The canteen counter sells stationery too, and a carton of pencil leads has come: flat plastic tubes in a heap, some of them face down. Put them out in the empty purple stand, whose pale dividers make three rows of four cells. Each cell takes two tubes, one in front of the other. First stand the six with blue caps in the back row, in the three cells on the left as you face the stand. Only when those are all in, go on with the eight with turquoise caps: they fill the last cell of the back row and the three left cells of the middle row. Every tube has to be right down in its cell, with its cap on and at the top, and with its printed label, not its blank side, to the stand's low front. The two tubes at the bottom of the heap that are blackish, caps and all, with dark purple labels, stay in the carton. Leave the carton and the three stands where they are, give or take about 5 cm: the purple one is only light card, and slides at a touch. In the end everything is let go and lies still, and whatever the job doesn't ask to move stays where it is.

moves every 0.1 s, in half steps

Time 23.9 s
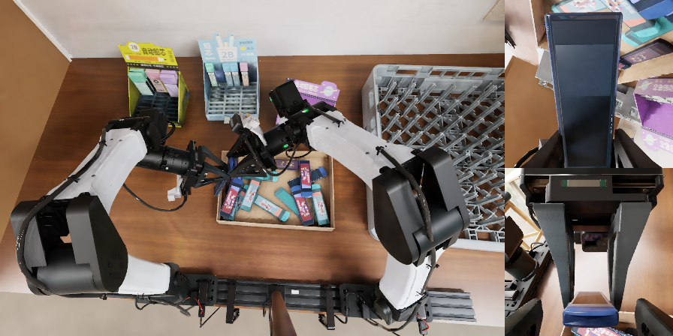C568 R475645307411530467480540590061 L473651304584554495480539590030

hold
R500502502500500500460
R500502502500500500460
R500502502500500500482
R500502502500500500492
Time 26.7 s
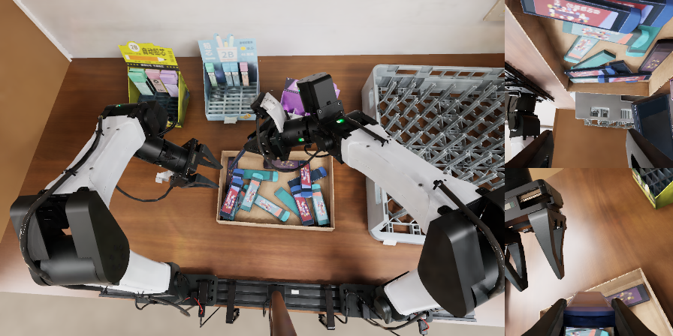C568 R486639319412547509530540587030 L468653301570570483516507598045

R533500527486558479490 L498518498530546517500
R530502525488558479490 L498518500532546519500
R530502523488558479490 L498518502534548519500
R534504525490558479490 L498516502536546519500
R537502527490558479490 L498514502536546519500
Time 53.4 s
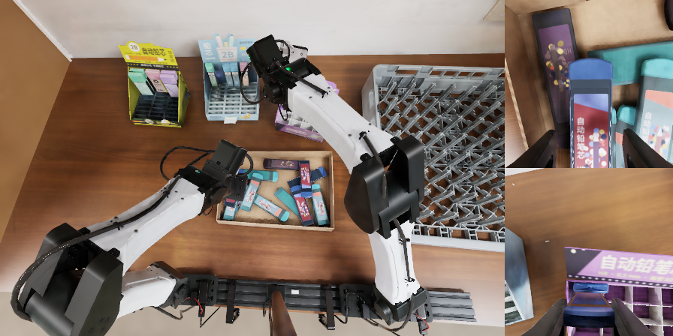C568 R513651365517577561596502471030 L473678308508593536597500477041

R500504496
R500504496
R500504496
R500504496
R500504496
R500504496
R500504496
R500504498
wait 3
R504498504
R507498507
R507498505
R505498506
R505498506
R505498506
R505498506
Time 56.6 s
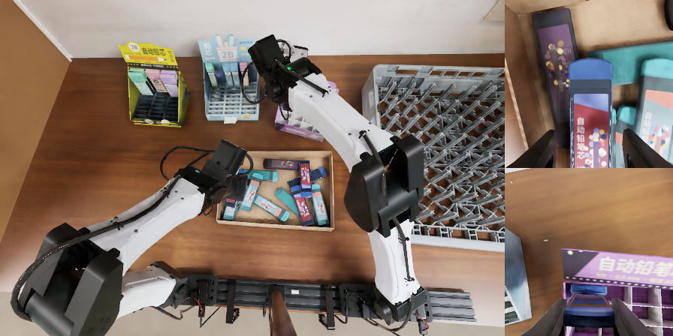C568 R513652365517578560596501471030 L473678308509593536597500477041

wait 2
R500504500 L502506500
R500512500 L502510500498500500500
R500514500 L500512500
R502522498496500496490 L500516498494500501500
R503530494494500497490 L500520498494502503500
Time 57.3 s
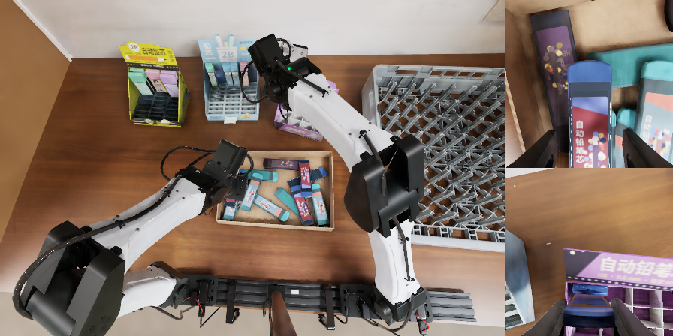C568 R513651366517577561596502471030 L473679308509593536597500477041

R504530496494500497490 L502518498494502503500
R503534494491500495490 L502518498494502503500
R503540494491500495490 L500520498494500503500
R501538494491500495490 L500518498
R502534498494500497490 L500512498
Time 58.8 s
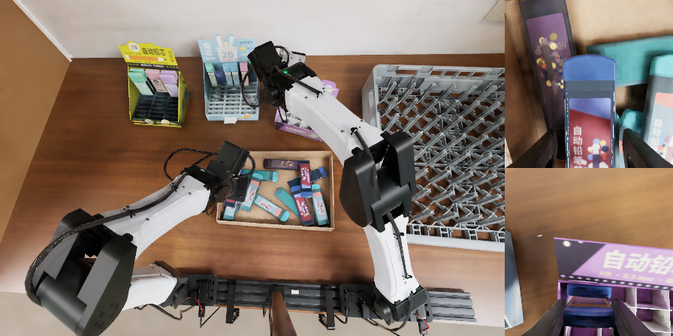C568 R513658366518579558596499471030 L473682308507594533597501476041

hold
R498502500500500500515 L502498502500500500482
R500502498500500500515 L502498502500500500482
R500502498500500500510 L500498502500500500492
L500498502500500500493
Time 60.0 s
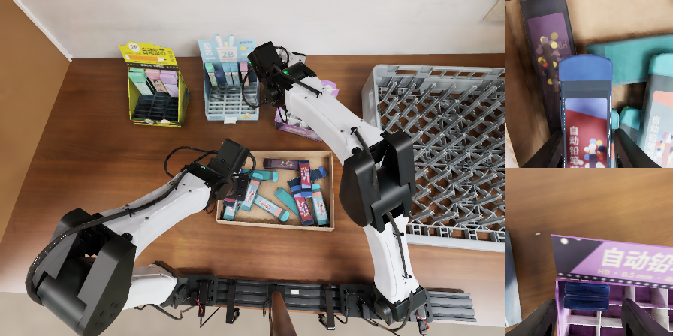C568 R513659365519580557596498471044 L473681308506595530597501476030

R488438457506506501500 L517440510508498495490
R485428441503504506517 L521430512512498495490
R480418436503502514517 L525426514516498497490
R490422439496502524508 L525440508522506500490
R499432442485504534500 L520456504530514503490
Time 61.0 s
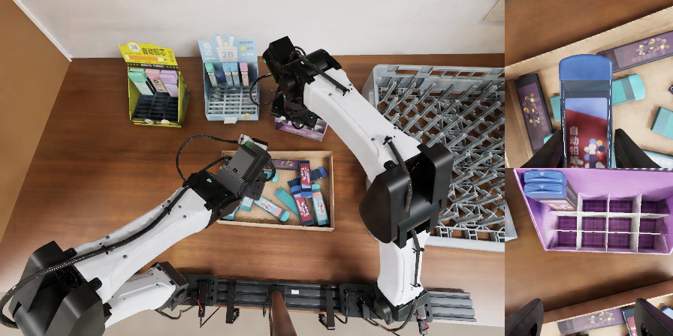C568 R516652344502595530594508467060 L487663311515582555593507463030

R493436440476504550500 L524476502539514510490
R492438438474504551500 L522476502539514510490
R494442436472502549500 L520476502539514512490
R494446434472502549500 L520474504539514512490
R494448436474502547500 L520474504539514512490
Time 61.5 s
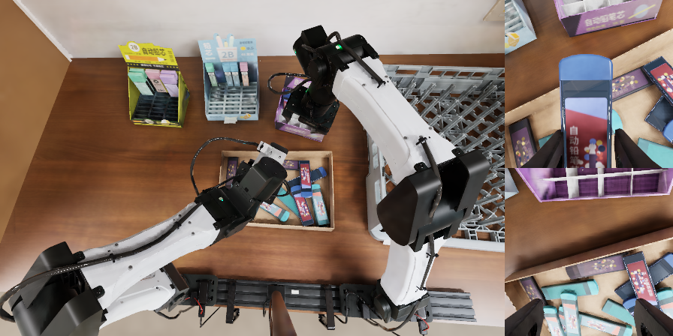C568 R518648334480597510588523458060 L497658312523566571587518455030

R489452451483500536500 L506486501527508514490
R486456453483500534500 L502492500525506514490
R484462453483498532500 L504492500525506512490
R488464455485498532500 L508496497523508512490
R489464465492498525500 L498504496515504513490
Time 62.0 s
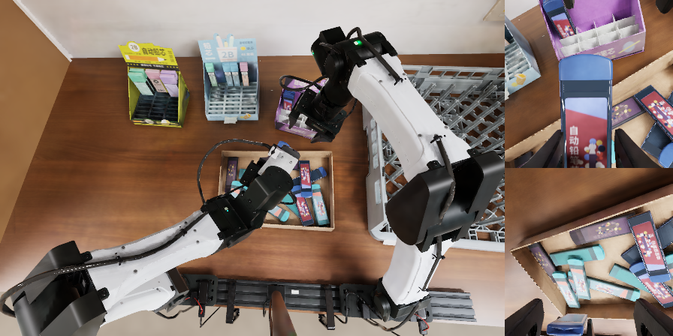C568 R518647327465594497583530452060 L502653313527554580584527453030

R487466469498498518500 L496508496513504513490
R483468469501498514500 L498506498513504511490
R483472469503498512500 L502506496515504511490
R484474473505498510500 L502508496515504511490
R484474473505500508500 L500508496513504511490
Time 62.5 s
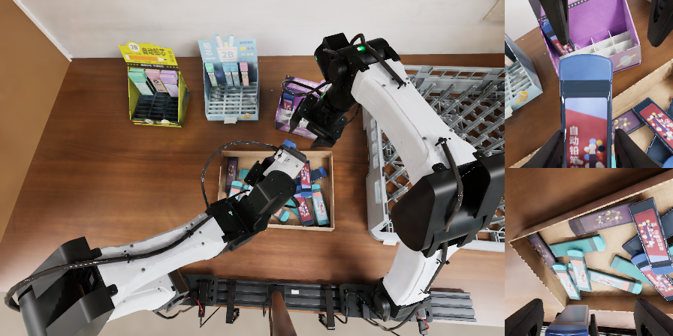C568 R518648325461592495582532452060 L505651314529547583582532453030

R482472476505500508500 L495510494511502511490
R482470478505500508500 L491510495507502509490
R486468481503500508500 L489514493505500510490
R488468483503500508500 L488512495503500508490
R489468485505500508500 L488512495503498506490
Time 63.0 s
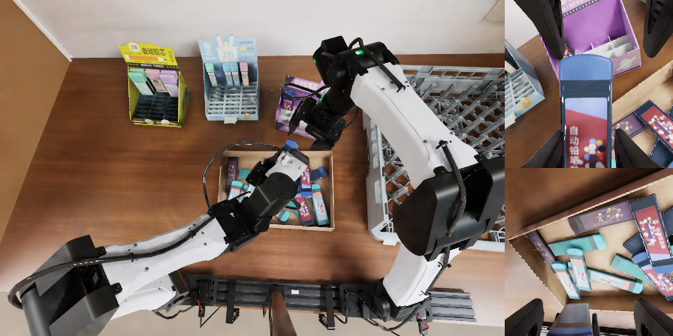C568 R517648323461592496581532452060 L506651314530545584580536453030

R489468485505500508500 L489512495503498506490
R489472487503498506500 L489512493
R491484491 L491510495
R496496496 L494504497
hold
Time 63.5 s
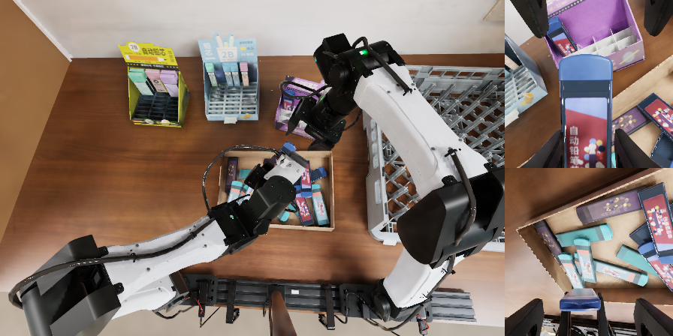C568 R516644322458591497581535453060 L505652313528545585580538454030

hold
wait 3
R490502499502500504500
R481506494503498506500
R477512488503498508500
R478516482501498506500
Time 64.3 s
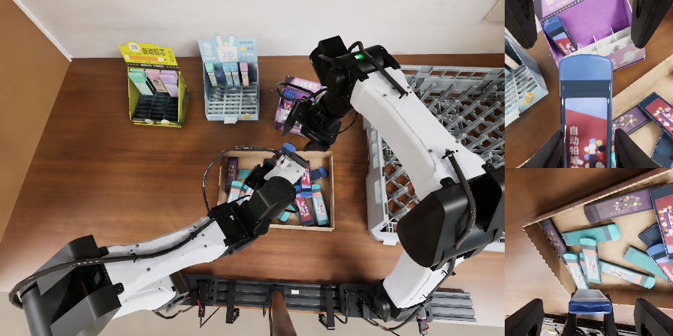C568 R513645321456590498580538454060 L505652313528545585580539454030

R482514484501500506500
R491510487
R495510486
R497514486500500498500
R495518484
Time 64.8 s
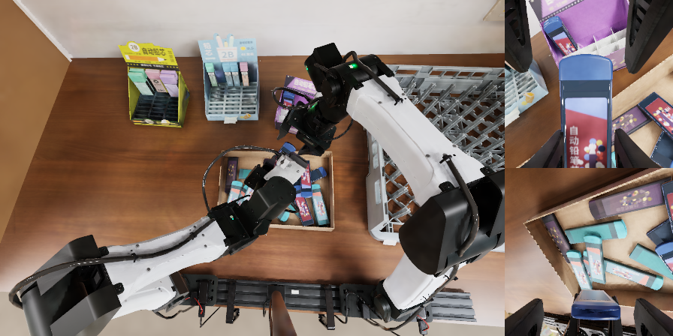C568 R510647320454589498580540455060 L505652313528545585580539454030

R497516486
R501512492
R506508497
R506506497
R506506497
R506506497
R506506497
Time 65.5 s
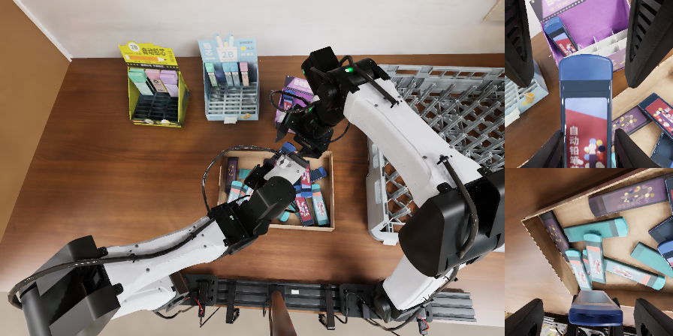C568 R509648319454589498580540455060 L505652313528545585580539454030

R506506497
R506504497
R504502500
hold
hold
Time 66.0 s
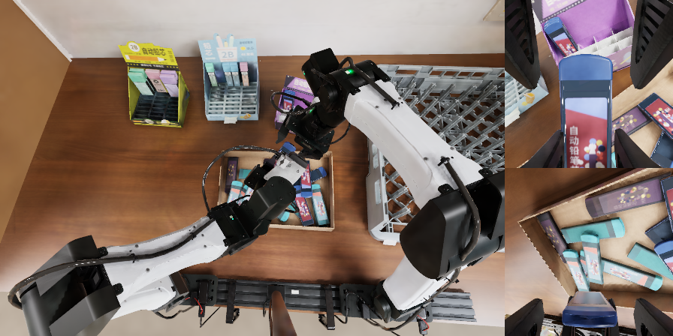C568 R510648319455589498580539455060 L505652313528545585580539454030

hold
hold
R500500500500500500461
R500500500500500500461
R500500500500500500482
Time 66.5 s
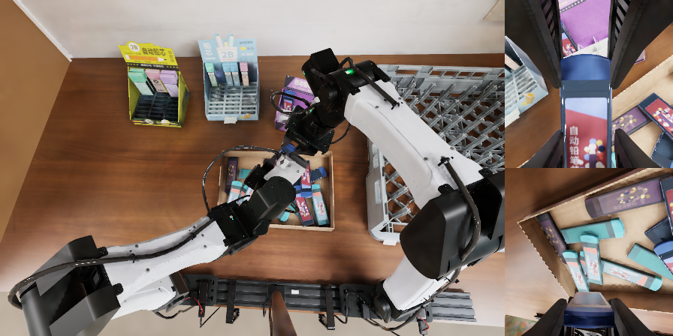C568 R510648319455589498580539455030 L505652313528545585580539454030

R500500500500500500492
R500500500500500500492
R500500500500500500492
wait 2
L500500502500500500525
L500502502500500500525
L500502502500500500515
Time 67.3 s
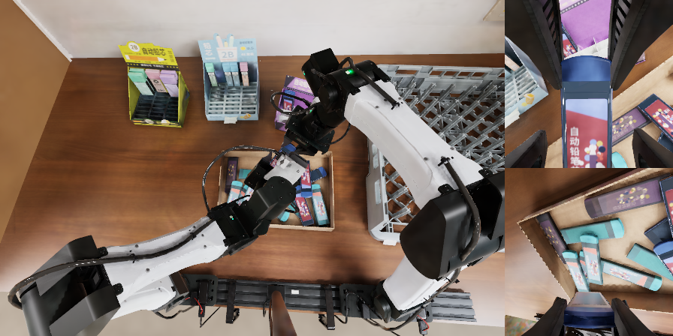C568 R510648319455589498580539455030 L505652313528544585580538454053

hold
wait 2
R507498511 L491496489498498498500
R516494525 L484492477
R522486538504500496490 L478478474493494495490
R523480554507500493490 L476468478491490491490
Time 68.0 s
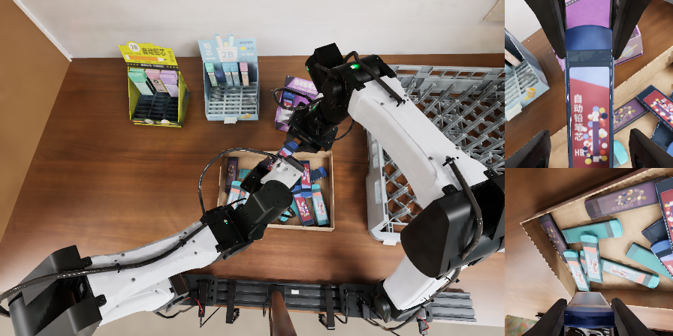C568 R512645320456590500580539455030 L502651310527547584579538453047

R517482555518502482490 L471476489479482488495
R510486547526504474490 L472480499468476485500
R512488543531506465490 L471488511464472483500
R508482541535506461490 L467494517462470481500
R510476541538506458490 L465500517462470483500
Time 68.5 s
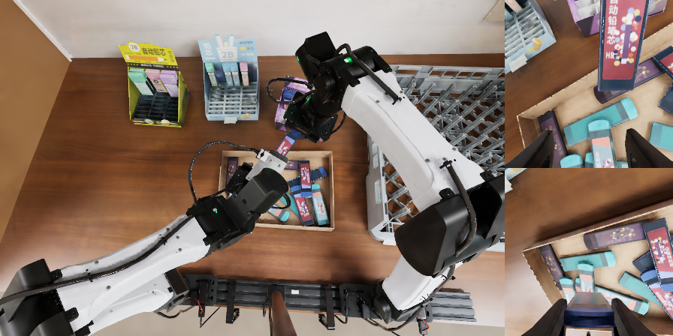C568 R513643327472595514586532460030 L492653308514567573585529457044

R514468545540508458490 L467504515460470484500
R516462545542508458490 L467508515461472486500
R516456545544508458490 L467510513461472488500
R518450545546508458490 L469510513459472488500
R518444545547510460490 L469508515459472488500
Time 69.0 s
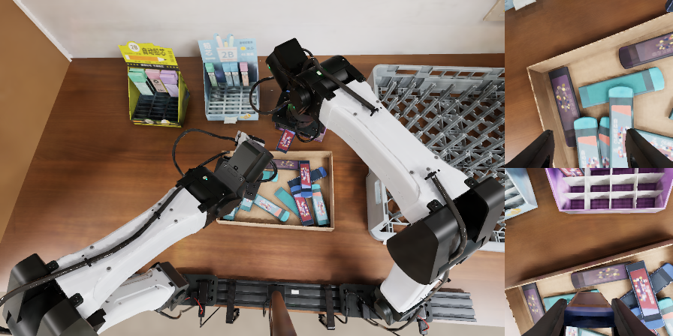C568 R513641332497593536593516466030 L480657309502585553593517468044

R520442544549510459490 L474510518461472486500
R520442546549510459490 L478512518461472486500
R522450544543510462490 L482518520459472488500
R526460542537510465490 L484520522459472488500
R528478544526508474490 L488520523463472489500
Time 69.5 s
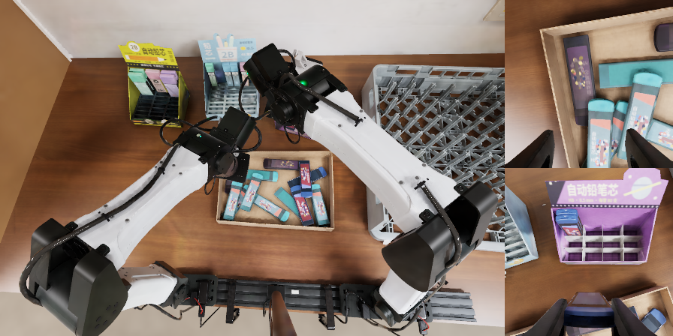C568 R514633339515580558594507465030 L473662312497597526598507483044

R526494540514506481490 L494518521467476491500
R523508534505502484490 L500514518473480490500
R517514529501502488490 L501508516481484492500
R514516525499502488490 L501508514485486493500
R512516523499502490490 L501508514486486495500
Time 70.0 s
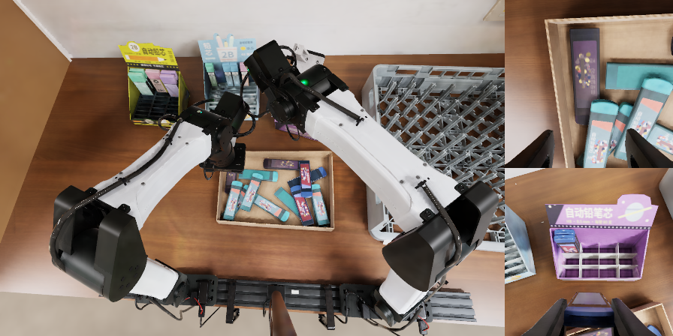C568 R516632342519576562594505465030 L471665315498599511600503492044

R508516521499502490490 L499512514484486495500
R508518521499502492490 L499512514484486497500
R508518519499502492490 L499512514484486497500
R508518519499502492490 L499508514486488497500
R505516516497502492490 L499504512492490497500
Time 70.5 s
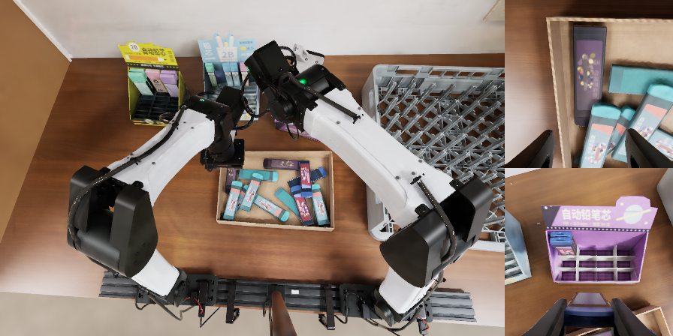C568 R517634343521576561594503465030 L470668316498600502600502497044

R503506512 L501500510496492496500
R501496506 L503498508496494498500
R502492500 L503498508496494498500
R502494500 L501500508498494498500
L501502506496494498500
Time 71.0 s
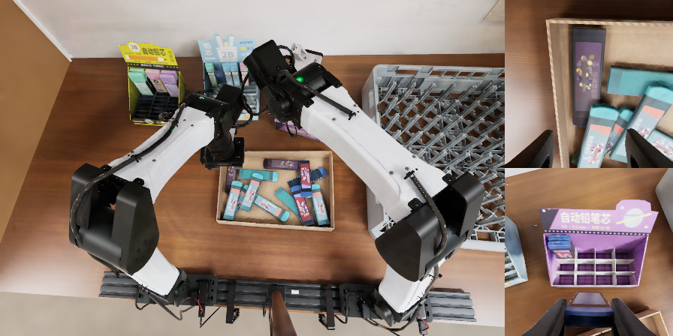C568 R517634345522576561594501465030 L471668317499600501600501499044

L500502504
hold
hold
hold
hold
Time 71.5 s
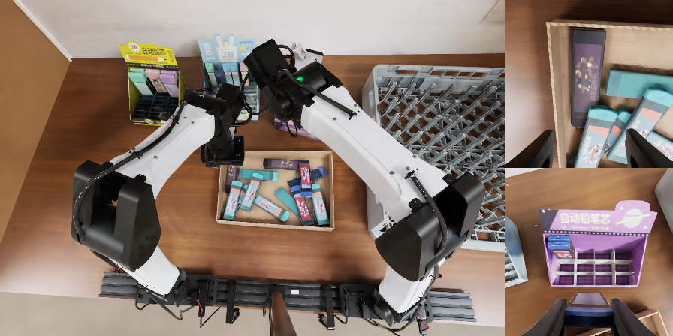C568 R517634345522576561594501465030 L471668317500600499600500501044

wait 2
R501510512
R504520524
R508540543
R509556555498496498490
R509564553496494498490
R506562544494494499490
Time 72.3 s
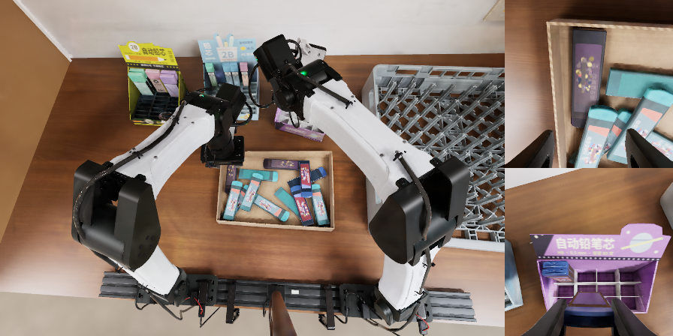C568 R520640355523574563593502463030 L471668317500600499600500501044

R503554534494494499490
R498544522494494501490
R496538518496494500490
R495530516496494502490
R495530516496494502490
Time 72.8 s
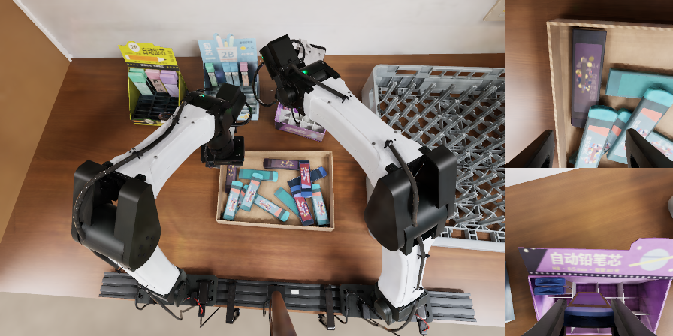C568 R522646360523575562593501464030 L471668317500600499600500501044

R495532514496496502490
R495530514
R493526513
R495526512
R493522513
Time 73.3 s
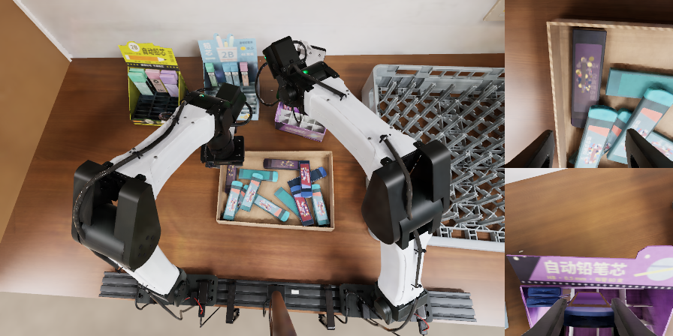C568 R523649362523575562593501464030 L471668317500600499600500501044

R493518509
R490514505
R490510503
R490510503
R490510503
R490510503
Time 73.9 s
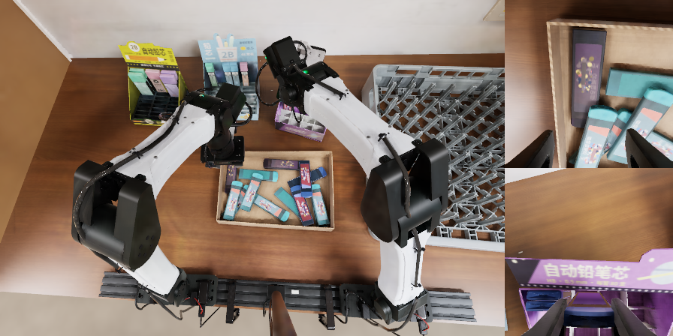C568 R523650363522575562594501465030 L471668317500600499600500501044

R492510501
R494508501
R496504500
hold
hold
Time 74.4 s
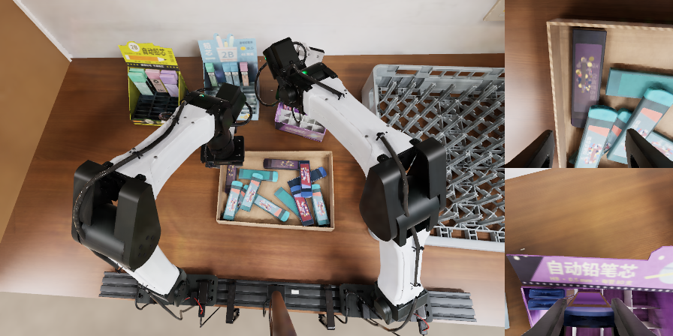C568 R522651363521576561594502466030 L471668317500600499600500501044

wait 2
R500506500
R500512500498500498490
R500516498
R502522496
R500500500500500500490
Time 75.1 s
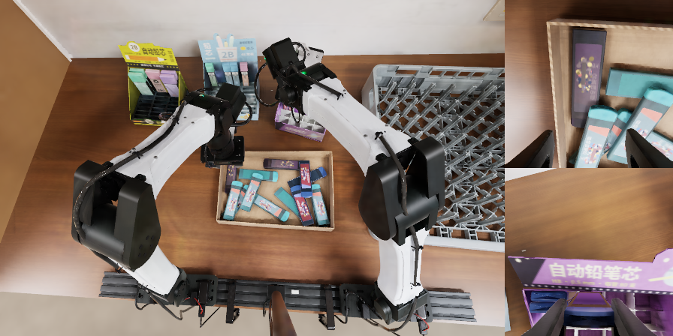C568 R522652364521576562594502466030 L471668317500600499600500501044

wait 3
R500498498
R500494498
R502494496
R503496494
R503496492
R503496492
R503498492
R503498492
R503496492
R503498492
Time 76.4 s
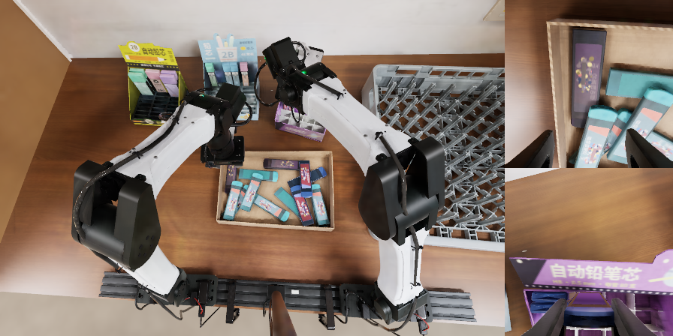C568 R522651364521576562594502466030 L471668317500600499600500501044

R503498494
R503496494
R503496494
R503496494
R502496498
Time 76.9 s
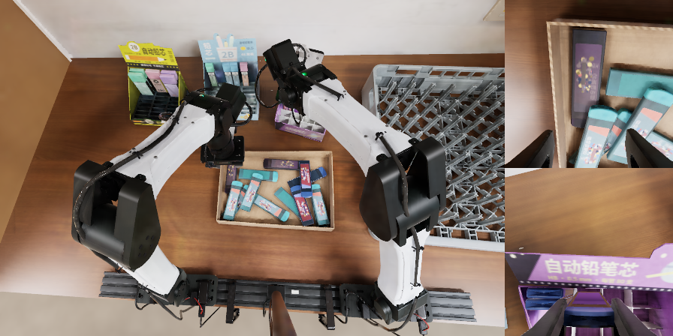C568 R522652363521576561594501466030 L471668317500600499600500501044

R500492500
R500488502
R500488502
R500488502
R498488502
R498488502
R498490502
R500490502
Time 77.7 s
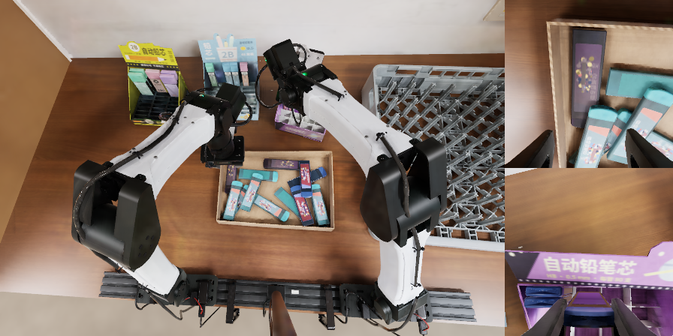C568 R522652363521576561594501466030 L471668317500600499600500501044

R500494504
R498496502
R498496502
R498496502
R500496504
R500496504
R498496502500504502490
R498498502500506504490
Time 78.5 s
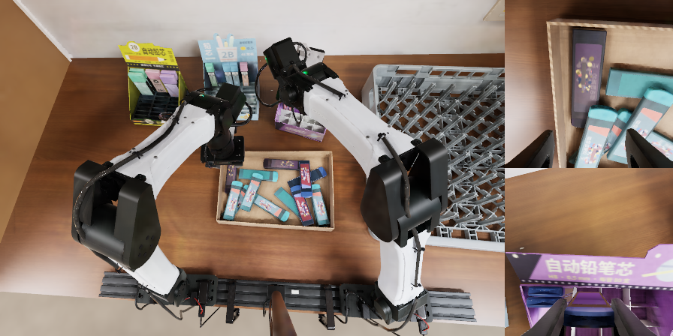C568 R522650363521576561594502465030 L471668317500600499600500501044

R498508504500506504490
R500522502
R500524500496502500490
R500530500494502499490
R500538500494502497490
R500538500494502497490
R500544500492502497490
R502550500492502497490
R502550500490502497490
R500554502489500495490
R500556504491500495490
R501560506491500495490
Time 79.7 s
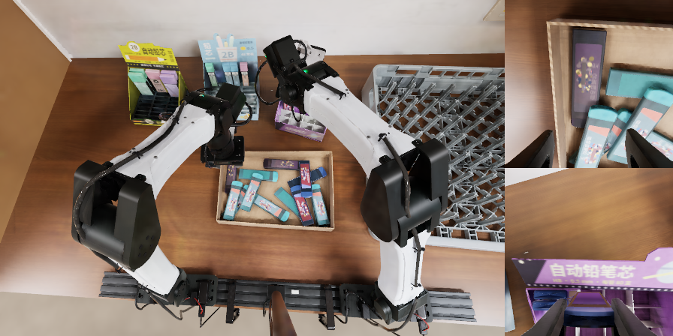C568 R522649363521575562593504464030 L471668317500600499600500501044

R501564508491500495490
R502566504489500495490
R502566504487500493490
R504566502487500493490
R504566502487500493490
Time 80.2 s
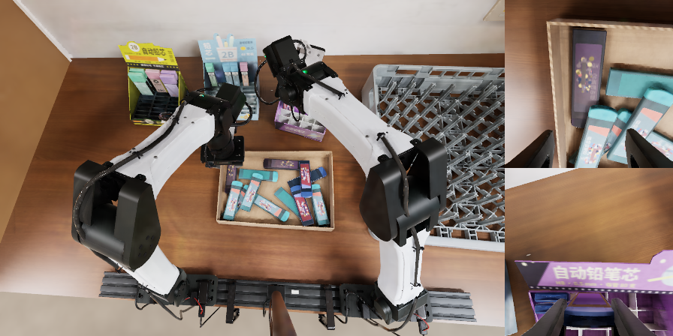C568 R521650364520575563593505464030 L471668317500600499600500501044

R504560502489500493490
R504560502489500495490
R504552500489500495490
R500500500500500500490
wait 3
R500486502
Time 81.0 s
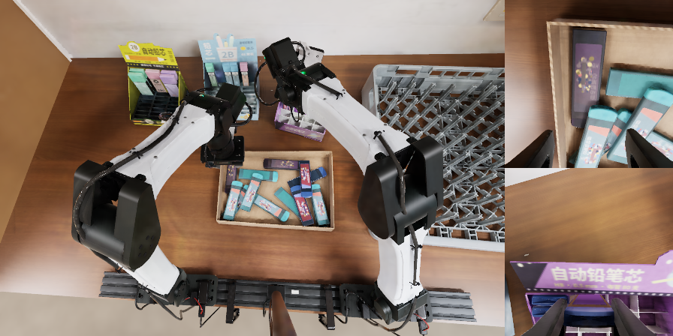C568 R521652365521575562593504464030 L471668317500600499600500501044

R498470502502500502490
R493462493
R488460479
R484466453502502502490
R482464433504504500490
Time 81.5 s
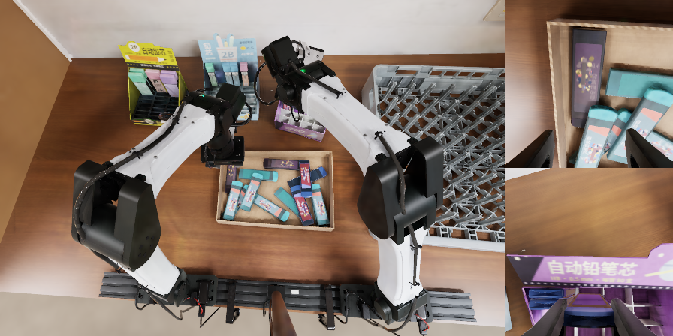C568 R521651362522577560593502463030 L471668317500600499600500501044

R479444420
R480424417506502501490
R485406427510500503490
R490398433512500505490
R492404432510500503490
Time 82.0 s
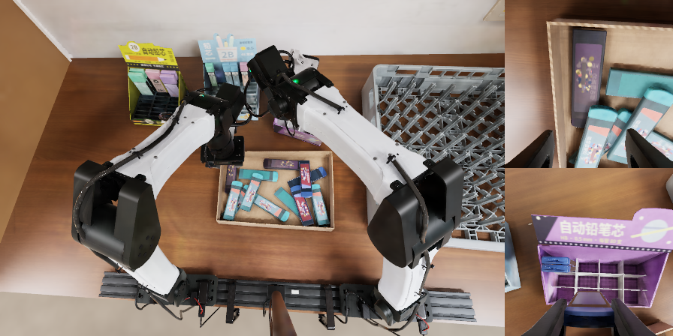C568 R517642348522577560594500465030 L471668317500600499600500501044

R492410430508500501490
R496434460508502503490
R501450488512502505490
R507458505512504505490
R509462507512504505490
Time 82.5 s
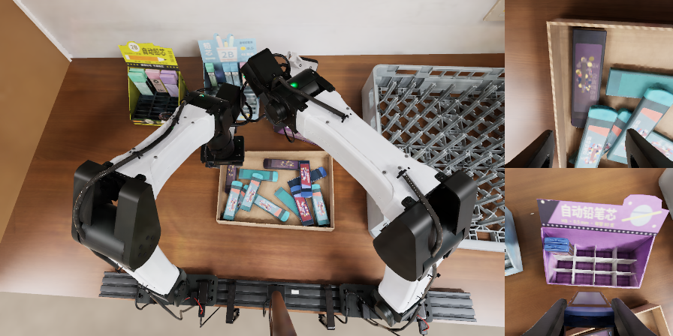C568 R516638343522578559594498467030 L471668317500600499600500501044

R509466509510502503490
R509470513510502503490
R511474513508502503490
R509474507508500503490
R504476504506500501490
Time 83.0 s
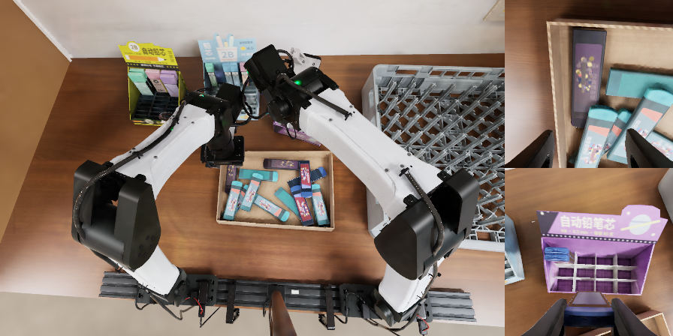C568 R517637345522576561594500466030 L471668317500600499600500501044

R502478500
R502478498
R502478498
R502478498
R502478498
R502478498
R502480498
R502482498
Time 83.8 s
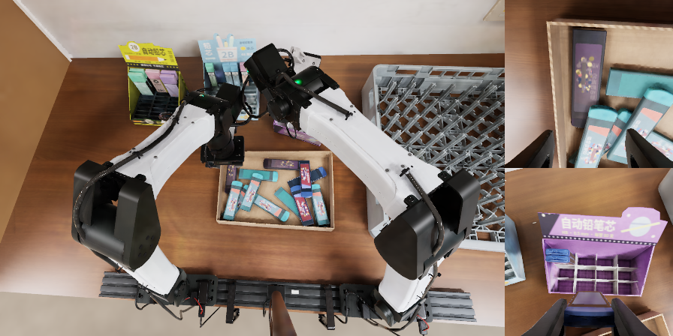C568 R517637345522576561594500466030 L471668317500600499600500501044

R502484498
R502486500
R502490500
R500496500
hold
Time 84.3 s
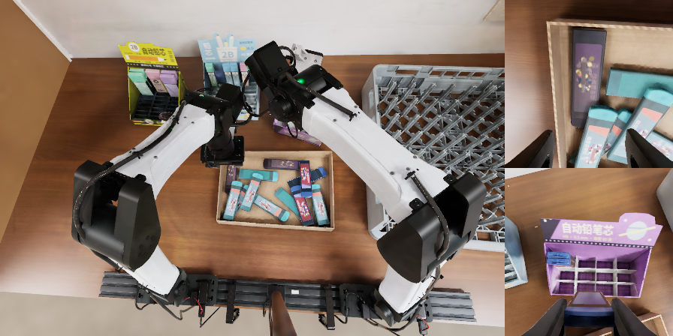C568 R517635345522575562594501466030 L471668317500600499600500501044

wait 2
R503510510
R504520520
R507538533498502500490
R512558545
R512576547492502497490
R508592543488502495490
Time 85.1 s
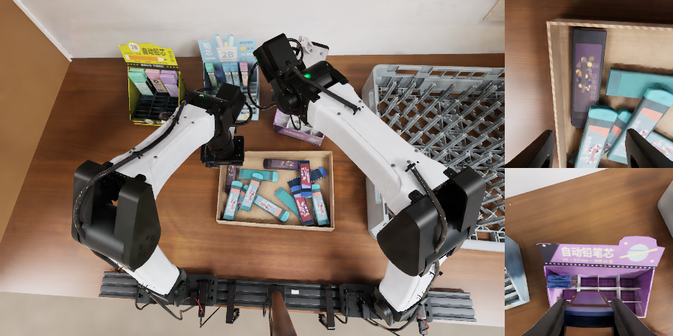C568 R520636352522573565593504463030 L471668317500600499600500501044

R501592536486500497490
R497578528488498499490
R496568524490498499490
R498564522490498499490
R496568520490498499490
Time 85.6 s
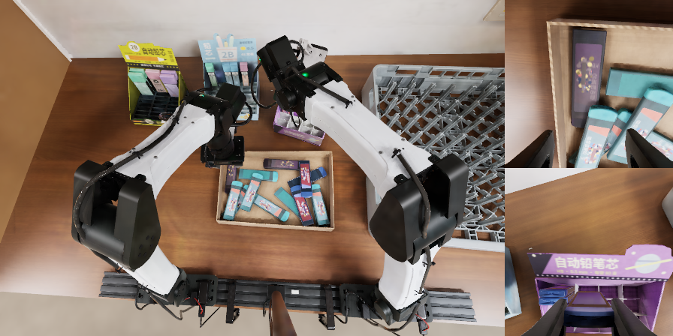C568 R521641356523573564593503462030 L471668317500600499600500501044

R498566520490498499490
R495566516490498499490
R497568516488498499490
R497568514488500499490
R497564512488500499490
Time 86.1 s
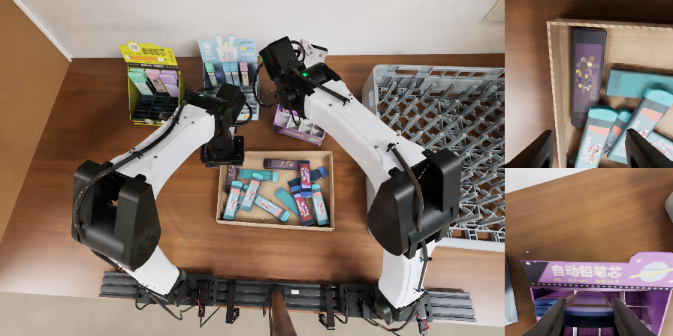C568 R522644359524573564592503462030 L471668317500600499600500501044

R495556511490498501490
R493550509492498501490
R493548507492498501490
R494550505490498499490
R494550505490498499490
